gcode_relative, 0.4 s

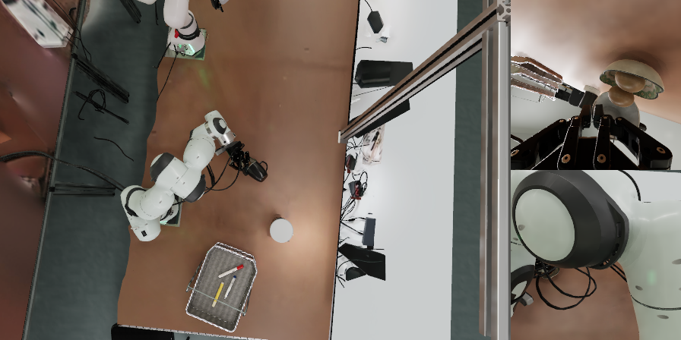R 436 257 100, 57 -74 -36, 61 67 -42, 4. Camera 498 129 1531, -1 10 -100, 99 11 0

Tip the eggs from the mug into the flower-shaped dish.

G91 G1 X7.8 Y-6.3 Z0.0 A-1.2 B-1.3 C0.2 S0.5
